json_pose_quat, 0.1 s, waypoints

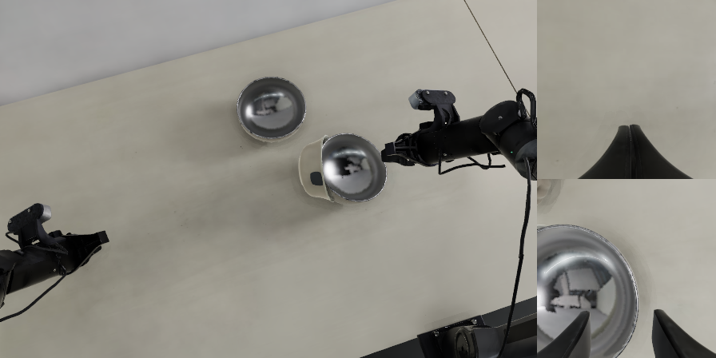R 348 -306 99, 32 42 -85, -7 -88 -47, 39. L 367 262 57, 27 -43 -86, -2 -90 44, 0. Camera 110 16 884, 32 -10 -94, -31 -95 0
{"right": {"position": [0.348, -0.306, 0.099], "rotation": [0.232, -0.958, 0.075, -0.151], "gripper": 0.039}, "left": {"position": [0.367, 0.262, 0.057], "rotation": [0.224, 0.965, 0.019, 0.137], "gripper": 0.000}}

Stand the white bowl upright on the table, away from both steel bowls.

{"right": {"position": [0.348, -0.306, 0.095], "rotation": [0.231, -0.959, 0.074, -0.149], "gripper": 0.040}, "left": {"position": [0.366, 0.262, 0.057]}}
